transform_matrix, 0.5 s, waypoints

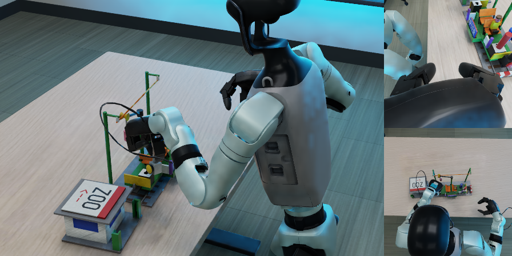R 184 -245 134, 5 77 -63, 100 -6 0, 36, tips -12 59 127, -12 103 125, -47 42 56. L 278 44 118, -13 1 -99, 79 -61 -11, 14, tips 9 70 124, 10 91 128, 46 40 54. Camera -291 1056 861, 37 -79 -50, -91 -42 0
right matrix: 0.038 0.998 0.049 0.184 0.629 -0.062 0.775 -0.245 0.776 0.001 -0.630 0.134; gripper: 0.036; thumb: -0.012 0.059 0.127; index: -0.012 0.103 0.125; middle: -0.047 0.042 0.056
left matrix: 0.602 0.788 -0.129 0.278 0.795 -0.606 0.014 0.044 -0.068 -0.111 -0.992 0.118; gripper: 0.014; thumb: 0.009 0.070 0.124; index: 0.010 0.091 0.128; middle: 0.046 0.040 0.054

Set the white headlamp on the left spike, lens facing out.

right gripper: 0.043; thumb: -0.012 0.060 0.127
left matrix: 0.213 0.976 -0.053 0.311 0.970 -0.217 -0.109 0.077 -0.118 -0.028 -0.993 0.109; gripper: 0.000
